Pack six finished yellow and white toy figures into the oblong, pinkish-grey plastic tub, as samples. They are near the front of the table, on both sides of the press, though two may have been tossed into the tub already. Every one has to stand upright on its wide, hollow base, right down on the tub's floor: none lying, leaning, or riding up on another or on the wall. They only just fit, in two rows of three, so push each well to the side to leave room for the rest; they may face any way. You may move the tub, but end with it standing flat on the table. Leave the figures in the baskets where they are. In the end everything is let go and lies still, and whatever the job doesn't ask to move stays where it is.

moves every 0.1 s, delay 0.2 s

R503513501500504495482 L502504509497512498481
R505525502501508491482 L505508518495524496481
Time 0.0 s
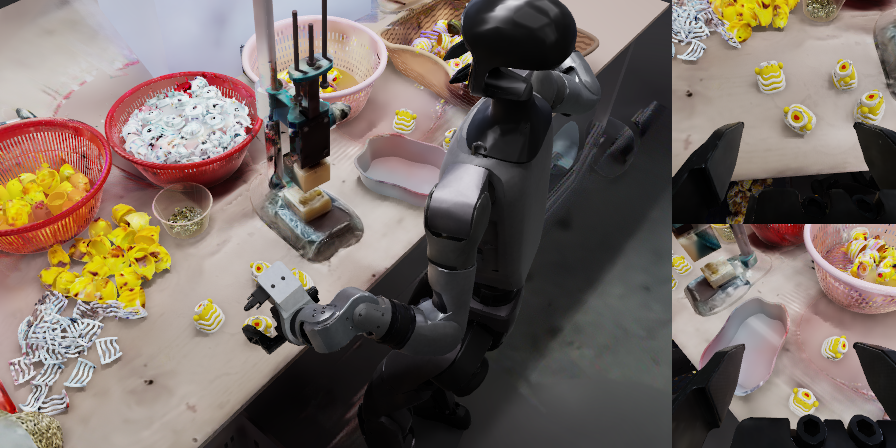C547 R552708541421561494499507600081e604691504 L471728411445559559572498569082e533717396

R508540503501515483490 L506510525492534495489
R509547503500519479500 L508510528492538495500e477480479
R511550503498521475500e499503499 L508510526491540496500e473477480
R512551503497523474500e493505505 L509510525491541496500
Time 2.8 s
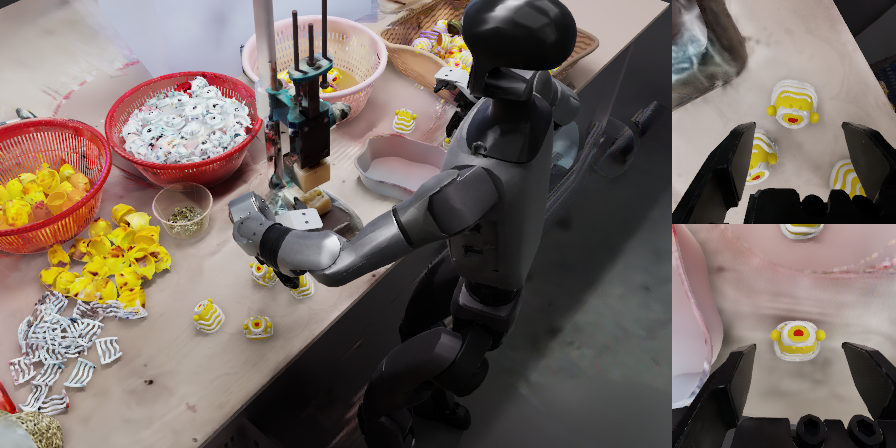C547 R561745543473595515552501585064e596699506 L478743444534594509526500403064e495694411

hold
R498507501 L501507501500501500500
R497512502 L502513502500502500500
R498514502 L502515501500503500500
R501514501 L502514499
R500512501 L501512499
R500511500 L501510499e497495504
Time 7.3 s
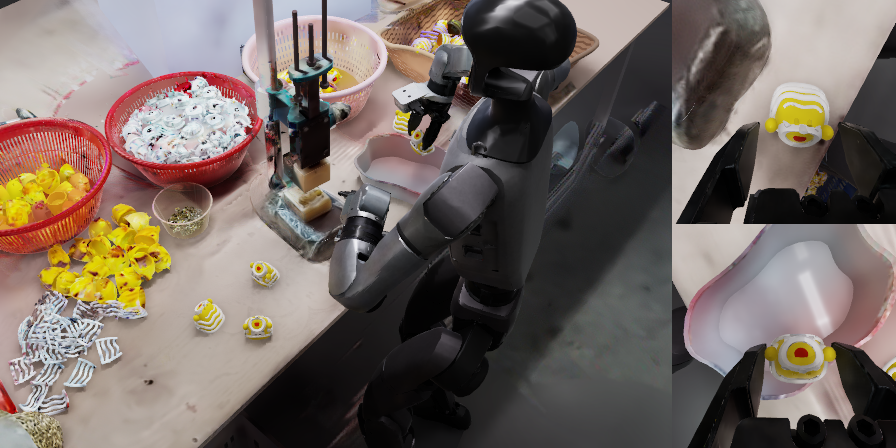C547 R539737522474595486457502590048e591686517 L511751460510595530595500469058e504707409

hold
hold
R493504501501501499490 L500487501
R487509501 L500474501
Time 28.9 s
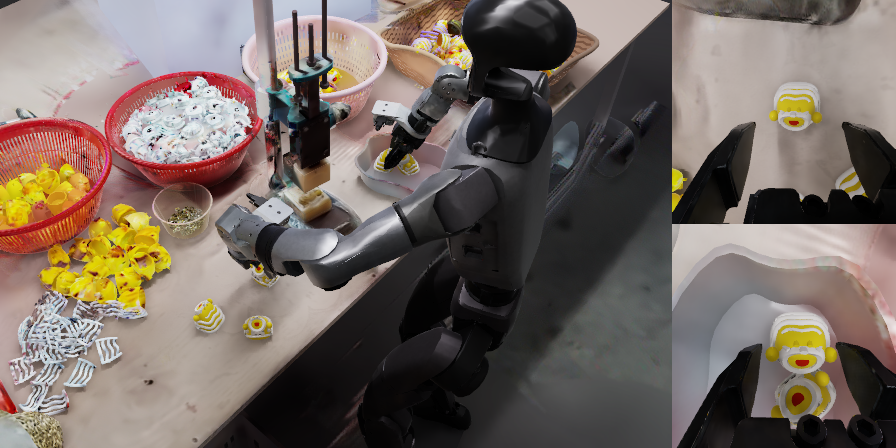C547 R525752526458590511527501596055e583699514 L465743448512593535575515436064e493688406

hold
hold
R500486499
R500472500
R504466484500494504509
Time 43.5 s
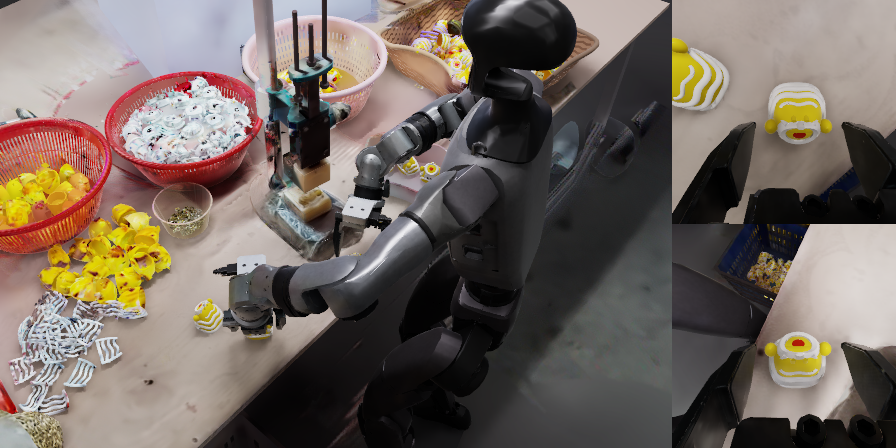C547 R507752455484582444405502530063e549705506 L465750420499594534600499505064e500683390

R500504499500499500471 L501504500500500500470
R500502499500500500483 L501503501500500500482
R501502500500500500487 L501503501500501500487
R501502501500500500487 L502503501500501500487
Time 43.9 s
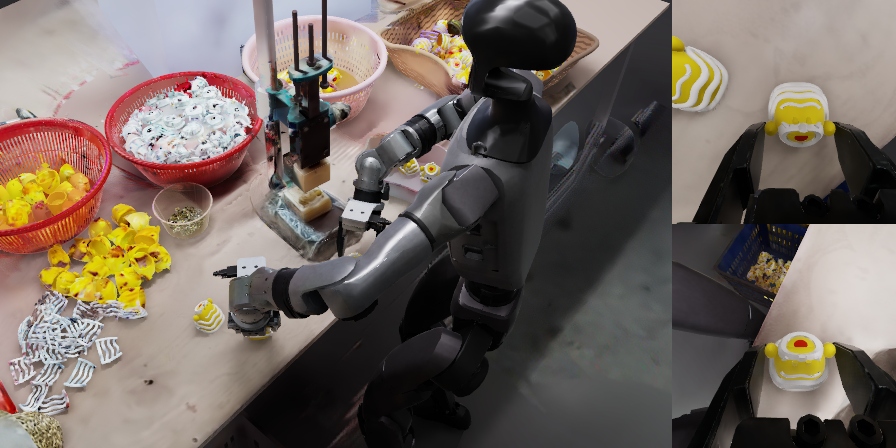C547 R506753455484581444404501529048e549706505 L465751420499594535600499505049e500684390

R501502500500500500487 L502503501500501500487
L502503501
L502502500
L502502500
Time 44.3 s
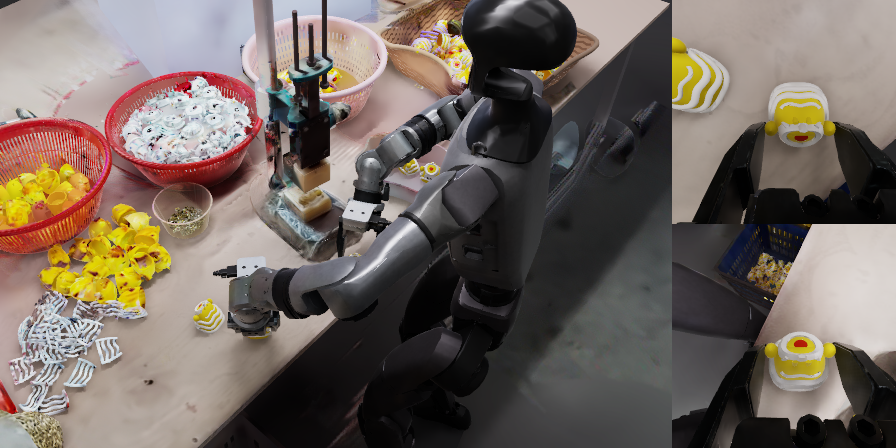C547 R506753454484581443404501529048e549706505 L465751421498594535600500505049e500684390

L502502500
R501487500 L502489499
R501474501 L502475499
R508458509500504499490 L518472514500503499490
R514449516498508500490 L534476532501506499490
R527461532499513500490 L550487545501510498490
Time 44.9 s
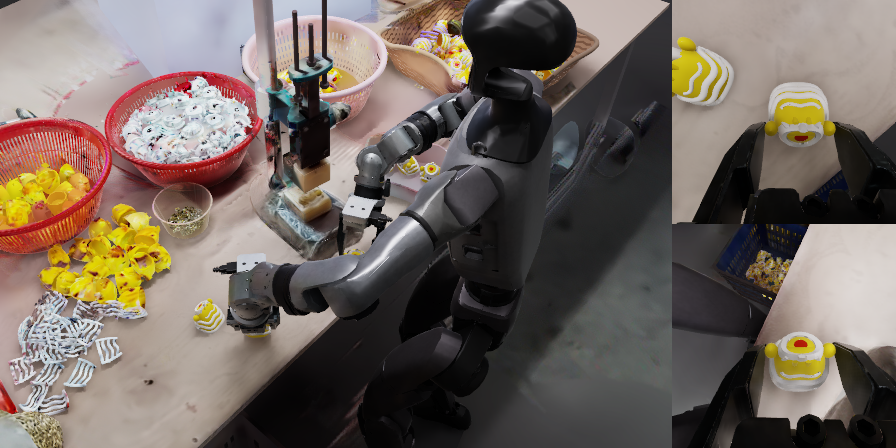C547 R507749456483582445405500530048e550705507 L465747420498594533600501504049e501681389

R536475542498516501490 L555494548500512499490
R538487551499519501490 L557498548500514499490
R533487551499519503490 L558498548500515499490
R522486554499517505490 L557499546500514500490e488528524
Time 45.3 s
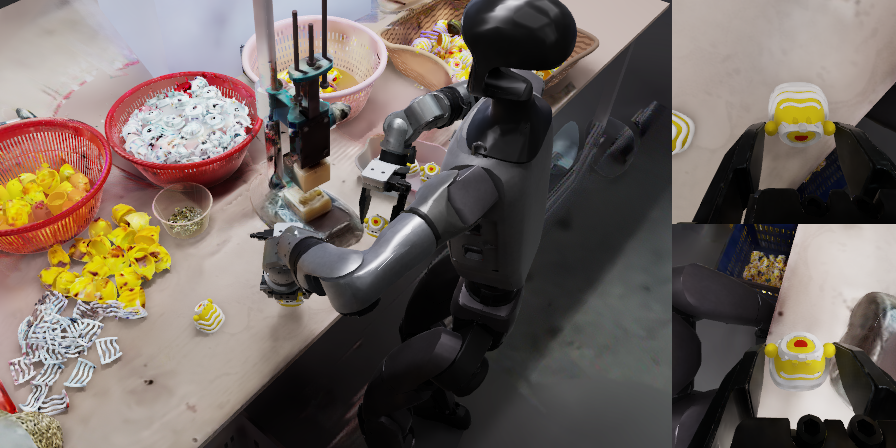C547 R518740469477583449412504547048e563701514 L481743434503594533600500492049e501678388

R514487559500517506490 L556500544499512500490e488536533
R504487565500514506490 L546506537500509501490
R499488569500511505490 L535512528499506501490
R494489572500506505490 L519518513499503501490
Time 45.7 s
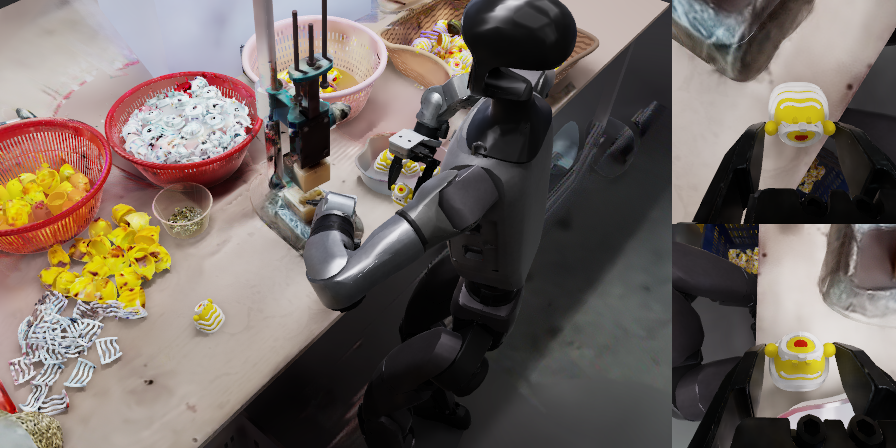C547 R529739488466583456426505567048e585692517 L501744451509594533597499476049e497688397

R495492572500502504490e494497504 L509519505
R495494569e484503506 L500513498
R496496567 L501505502
R498498553 L502501502501501500514
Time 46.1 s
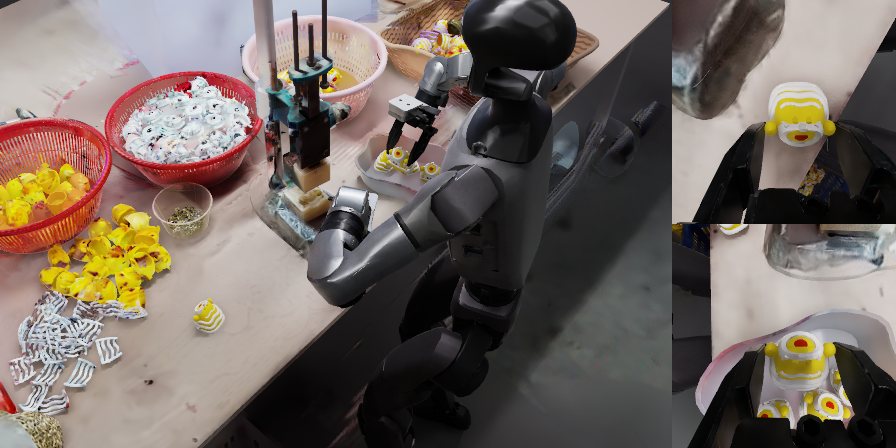C547 R528737512459581458431503572048e588688518 L507750455509595531596499473049e497695404

R501500542 L502500502500501500510
R504501523 L502500502500501500507
R504500512 L503500502
R503498503
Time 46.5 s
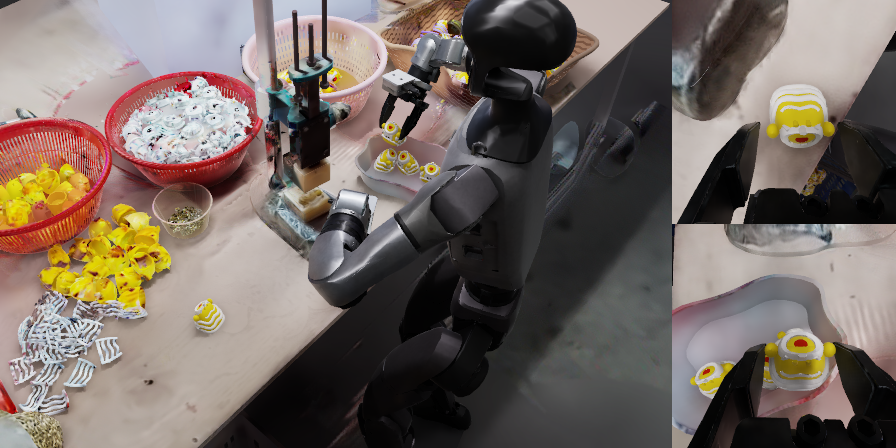C547 R525736529458581458431501572048e580690520 L507751455509595531596500473058e497696404

R501497502
R500496502
R500496502
R499496502
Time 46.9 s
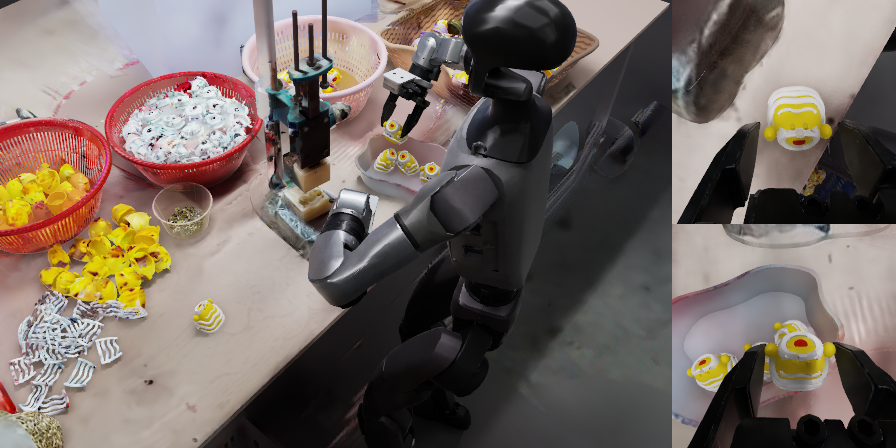C547 R526737530459581458431502572048e579690520 L508751456509595531596500473058e497696404

R499497502
R499498502
R499498501
hold
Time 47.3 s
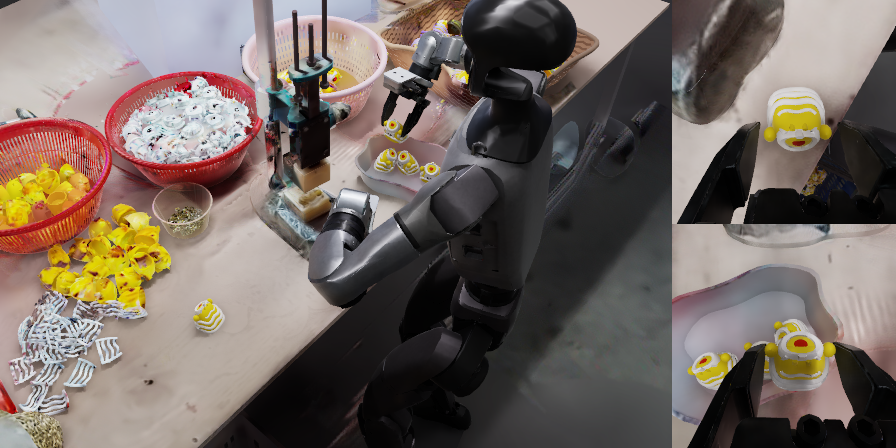C547 R526737531459581458431502572048e579690520 L508751456509595531596500472058e497696404

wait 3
R497500493 L500487500
R493500485 L500475499
R488500474 L483474492502492498500
R485499468 L466482484502484498500
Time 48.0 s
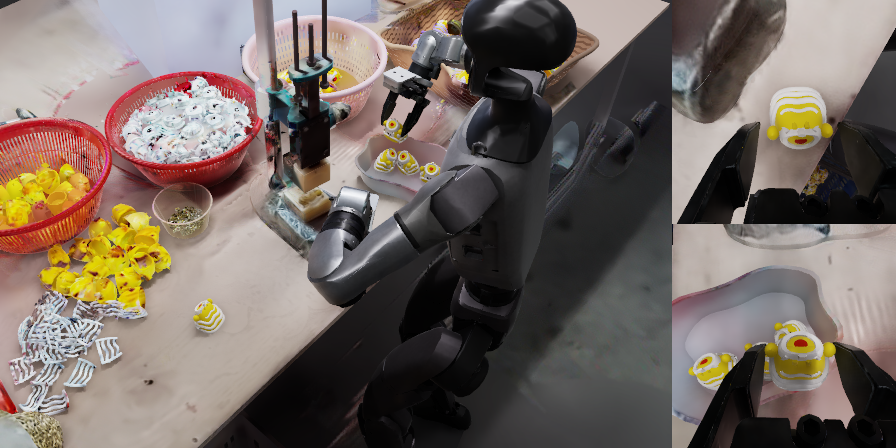C547 R526736530459581458430502572048e579690520 L507748456508595531596501472058e497695404

R485502465 L452491480504475499507
R485505465 L451496483505472498507
R488515471 L449498482506468499505
R491523478 L448497483506467500500
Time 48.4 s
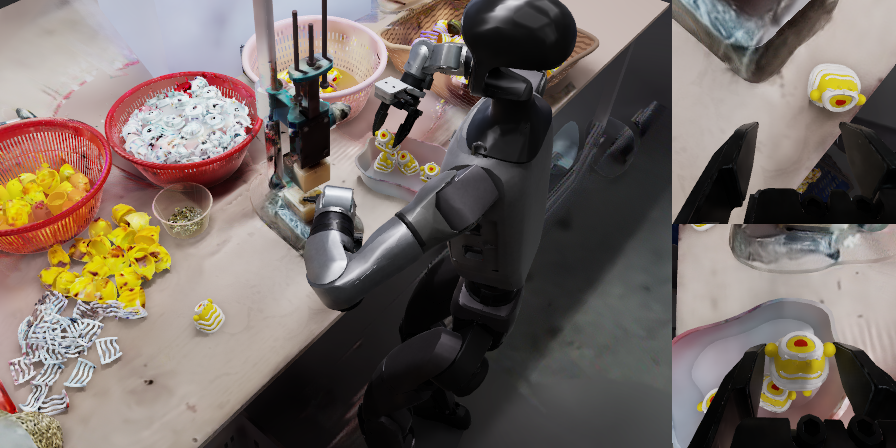C547 R521736520459581459430501572048e580691520 L496743450502594533600501492062e497690397

R496530489 L449497482506466501500
R499534495 L448496482506466502500
R500531499 L448496481506465502500
R501527499 L447496480505465502500e502509502
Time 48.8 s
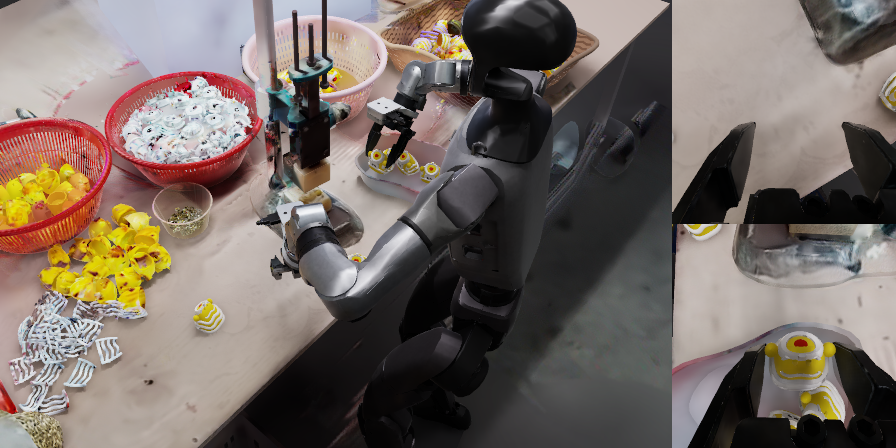C547 R518743513459581457431502572048e579695518 L479744444489592536596500529064e500689392

R500518499 L447497479505465502500e500511507
R500512498 L446497476504465502500
R500506498 L446497473503468503500
R500504497 L449497475503471503500
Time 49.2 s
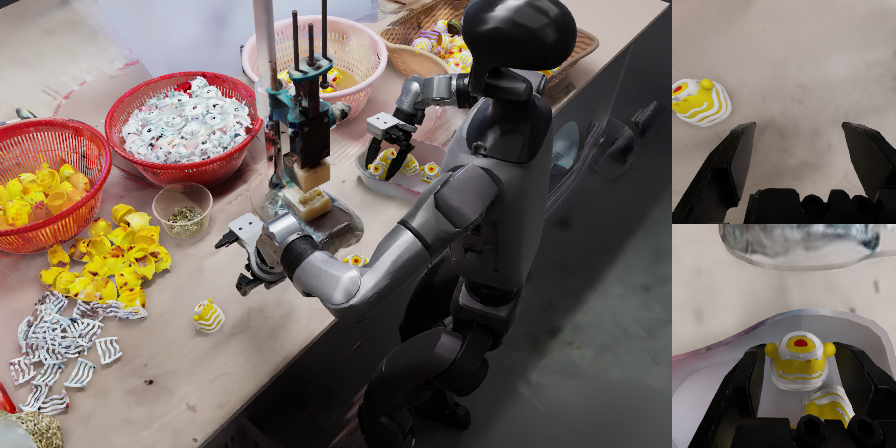C547 R518751513459581458431502572048e577698516 L462744438472590533577500564064e500691394

R500503497500499499514 L456498478502477503500
R500503497500499499507 L463498479501482503500
R500503497 L478499485500490502500
R500503498 L490500490500495501500
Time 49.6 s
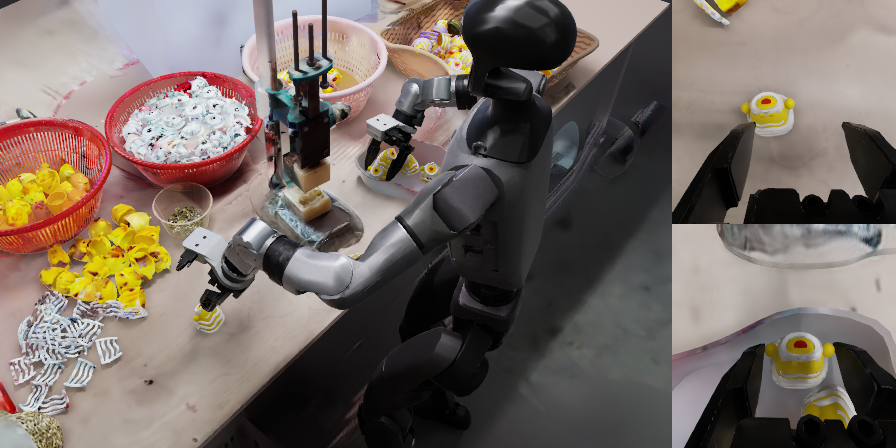C547 R518751513459581458431502572054e577699516 L446743432461588525554500584064e497692399

R500502499 L496500495
L497498498
L497498497
L498498498
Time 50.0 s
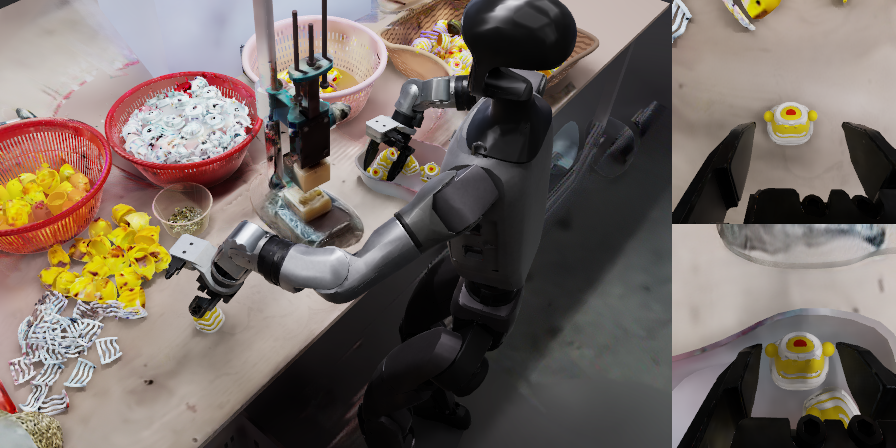C547 R518752512459581458430502572055e577699516 L443743429459588523549500587064e496691401

L498498498
L498498498
hold
hold
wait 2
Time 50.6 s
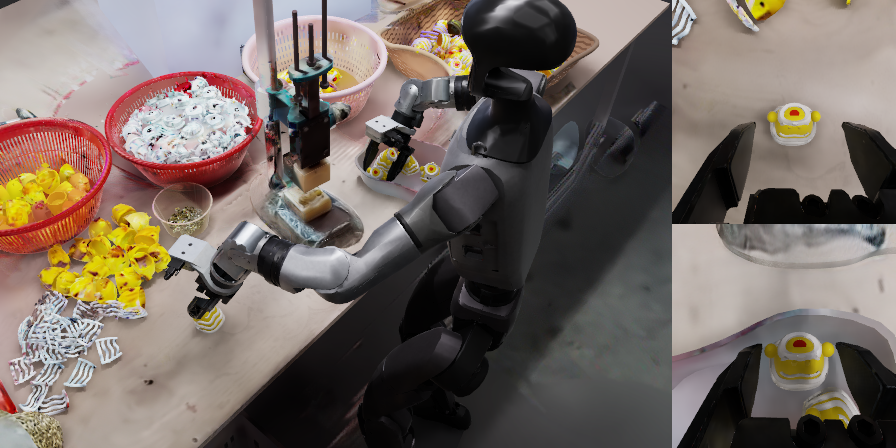C547 R518752512460581458430502572055e577699516 L442743429458588523548500588064e496691401

R500487500
R500474500
R510467488500497500500
R521468476499495500500
R533480461500491500509
R536489453501487501509
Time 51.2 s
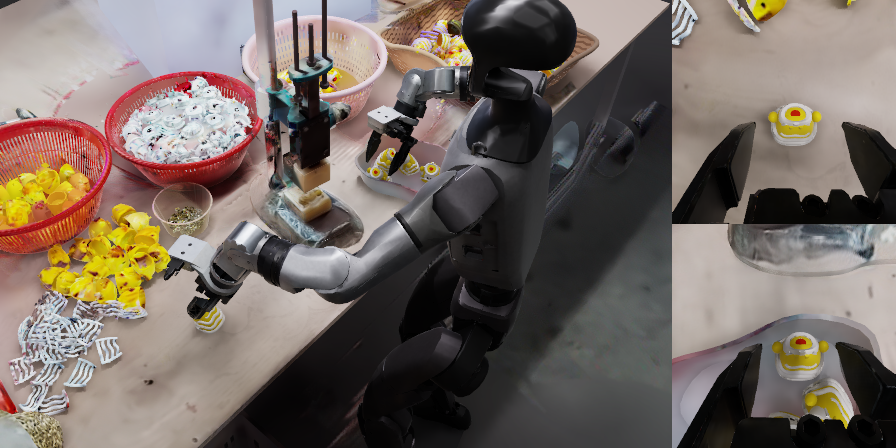C547 R521745511462583459429502571055e580695517 L442743429458588523548500588064e496691401

R520496443502484501505
R503498438504482500500
R486503436504482498500
R483509437504482496500
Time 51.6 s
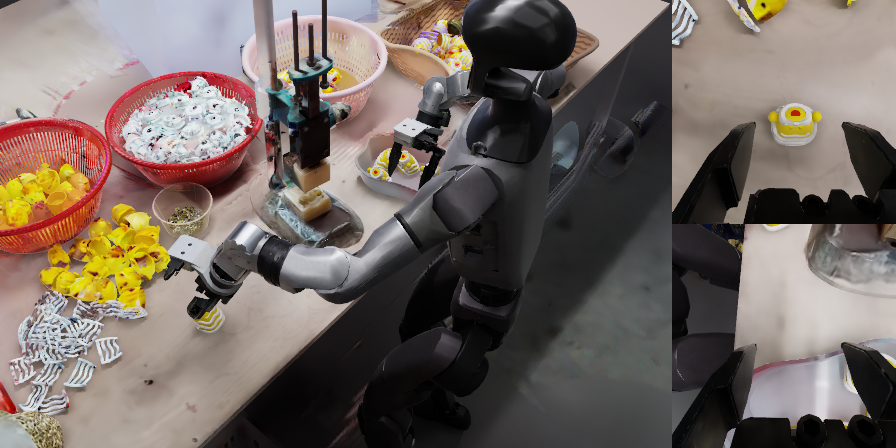C547 R530741495468583454419502559063e587692516 L442743429458588523548500588064e496691401

R477512441504483494500
R476514445505484493500
R475514453505486493500
R476514460506488494500
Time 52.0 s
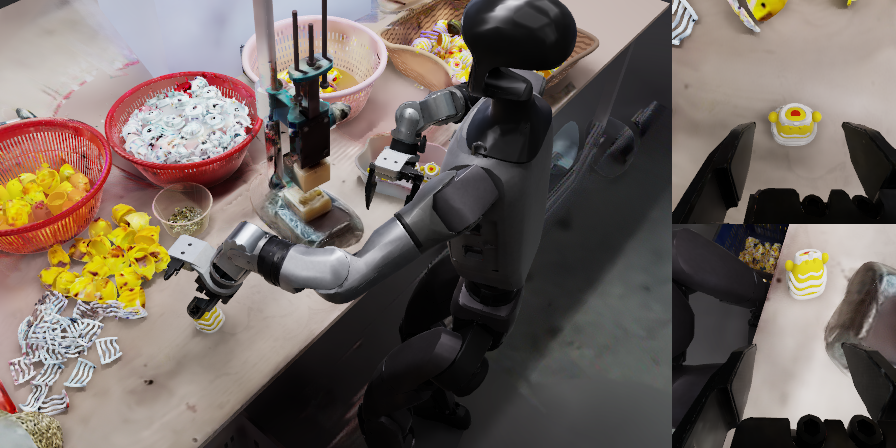C547 R518741473477584452408498539063e567701515 L442743429458588523548500588064e496691401

R479512470505492496500
R482510477504495497500
R491507489502498498500
R496503496
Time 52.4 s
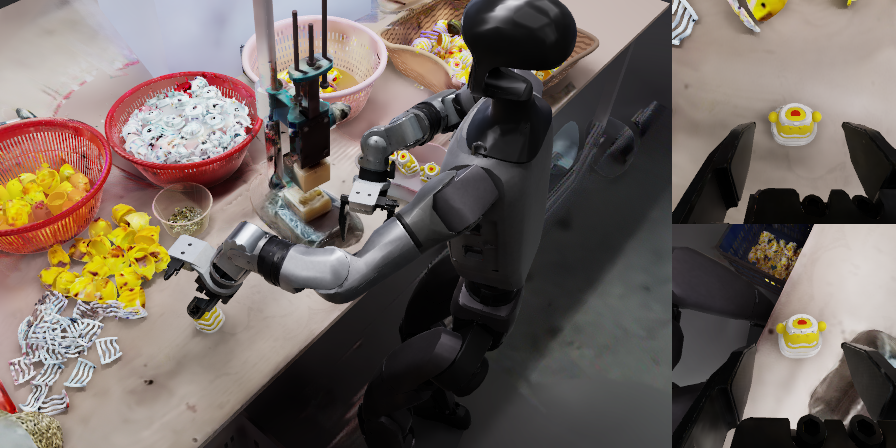C547 R509744459487588454403500526063e547703507 L442743429458588523548500588064e496691401

hold
hold
hold
R499506497500498500500 L498508501
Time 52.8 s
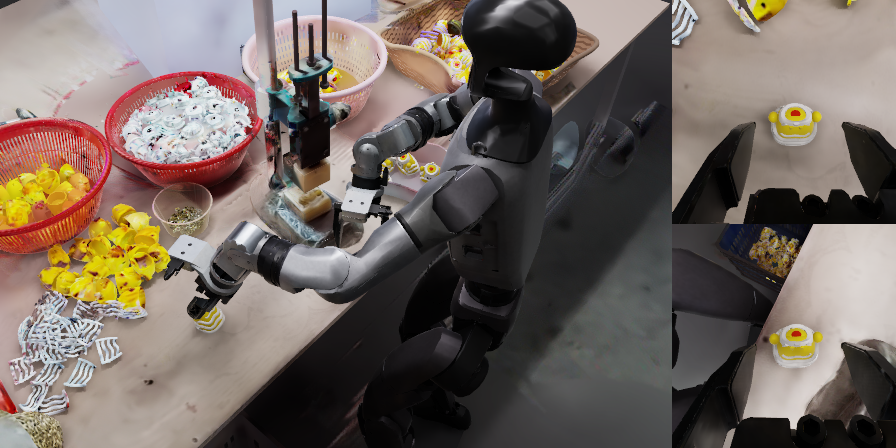C547 R507745457489589455403501526063e544704504 L442743429458588523548500588064e496691401

R499512495 L496513501
R498514496500498500500 L496515500
R499512495 L496513500
R499510496 L497511501
R500509496 L497510501
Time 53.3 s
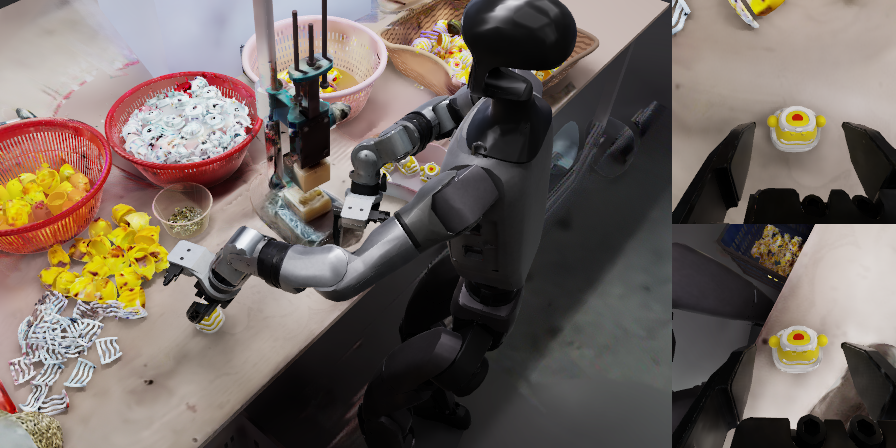C547 R507749456491589455403502524063e544704503 L441747429458588523548499588064e496692403

R499508497 L498508501
R499505497 L499506501
R500505497 L499506501
R500505497 L499506502
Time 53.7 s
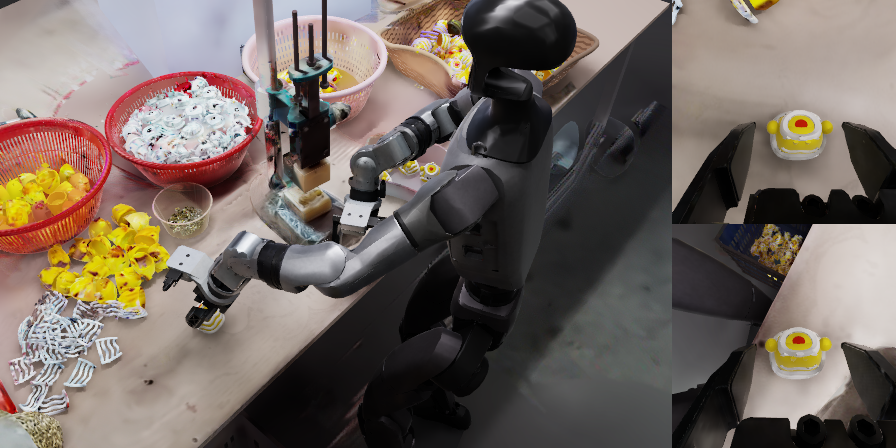C547 R507752456491589455403502523063e545705502 L440750429458588523547499588064e496693405

R500506497 L499507501
R500504497500499501471 L499504501499500500470
R500502498500499500471 L499503501499500500470
R500501498500499500483 L500501501499501500482
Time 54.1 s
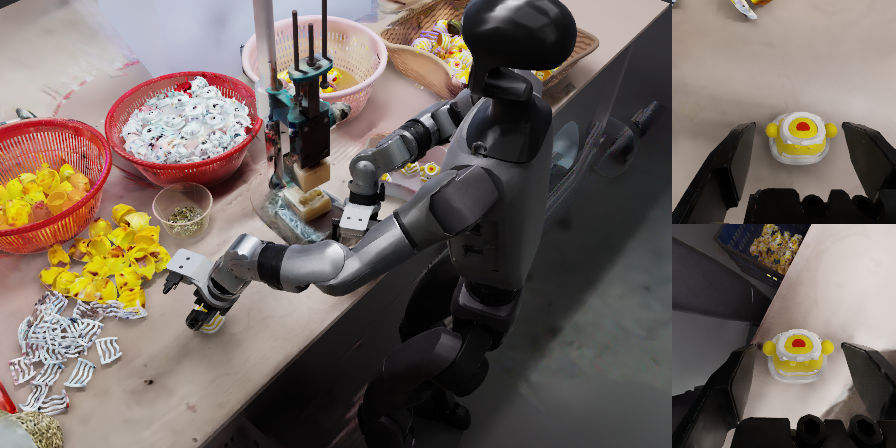C547 R507753455491589455403502523057e545706502 L440752429458588523547499588059e496694406

R501501498500499500487 L500501501499501500487
R501501498500500500487 L501501501499501500487
R501501499500500500487 L501501501499501500487
L501501502
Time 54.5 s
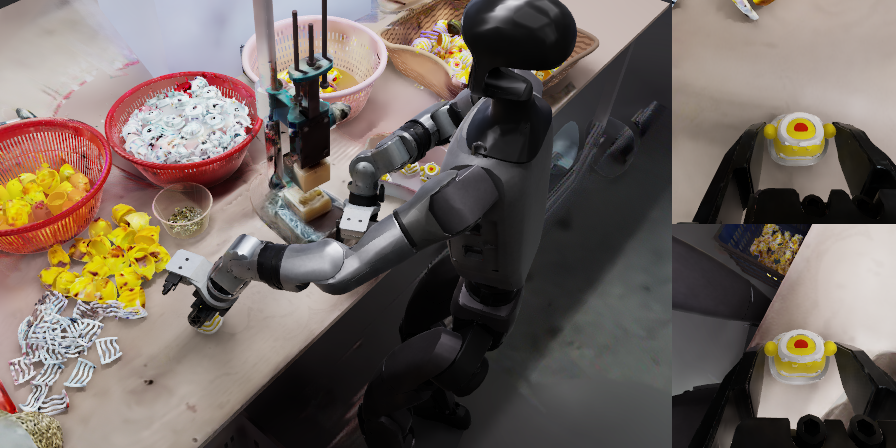C547 R507754455491589455403501523048e545706501 L440752429458588523547499588049e495694407

L501501501
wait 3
R501486500 L501487501
R501471500 L501474500
R518467516 L519471511501507499490
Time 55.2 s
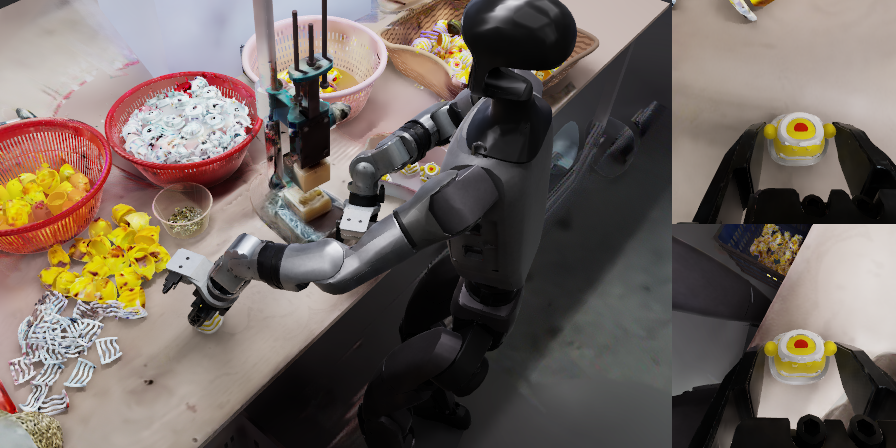C547 R507754455491589455403501523048e545706502 L440752429458588522548501588049e496694406

R536473534 L538476522502513499490
R549481546 L554485533503521499490
R550481542497498501490 L558488538504525500490
R548482543497495502490 L557490537503527501490
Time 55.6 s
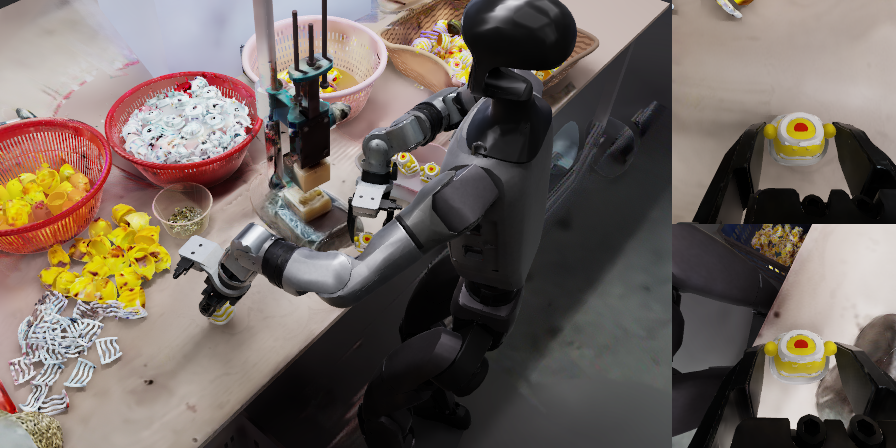C547 R514746465491590457403502525048e551702510 L448746431462589524556502583049e498693399

R545482544497492503490 L557492535503528501490
R538483550497488504490 L557494533502529500490e508509495
R532483553497486504490 L558497531501529499490e506510499
R521484561497485504490 L557497529501528500490
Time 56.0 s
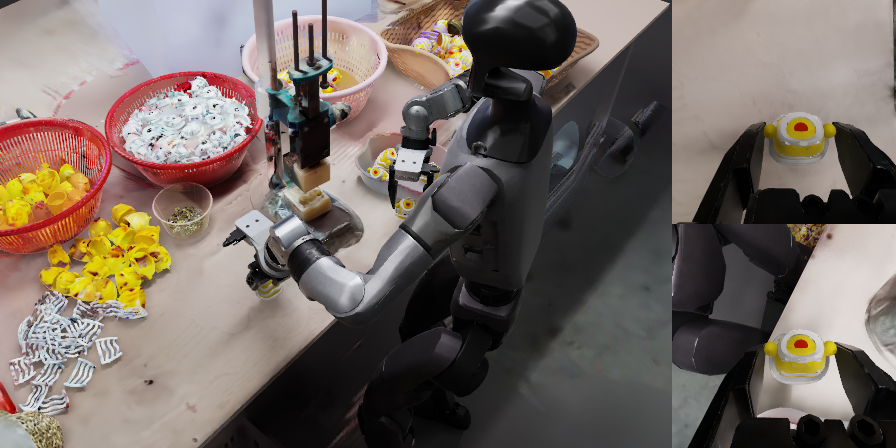C547 R534743483494590457403504522048e574691520 L469744443472589537580500560049e502695393

R514484565498484503490 L556497527500527501490
R506486567498486503490 L560501527500527500490
R504488568500488501490 L562502527500526499490
R501491557500492500490 L553509523500519499490
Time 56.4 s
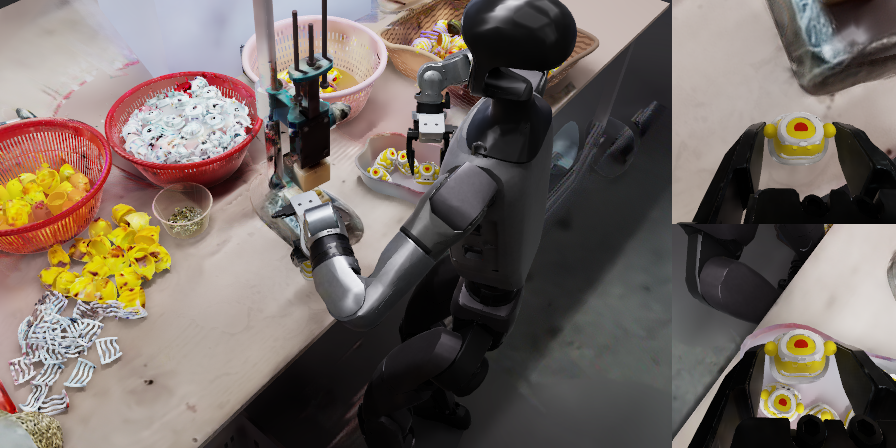C547 R542739504500589454400502504048e583680522 L489743453487588545596499530049e504699395

R501494546500495499490 L545517518499514499490
R504497527 L526521508499507499490
R505498513 L511522502499503501490
R505498505 L501515499500500500514
